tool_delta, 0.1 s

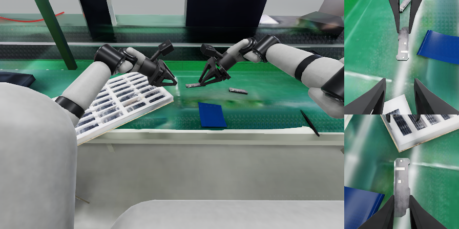R 119 381 550, -70 70 -14, -19 1 98, 18. L 4 359 529, 79 58 18, 23 -1 -97, 35. Base. Camera 457, 0 72 70, 100 -1 0

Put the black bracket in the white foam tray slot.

R509501506501501500496 L504498511499500501501
